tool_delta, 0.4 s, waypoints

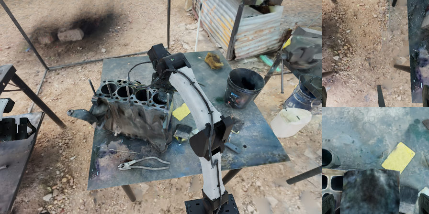R 32 517 550, 7 83 55, 99 1 -14, 84. L -486 491 298, -6 87 49, 99 -1 14, 98. Camera 799, 0 77 64, 100 0 0

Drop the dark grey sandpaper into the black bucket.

R483492517500491497501 L500500500
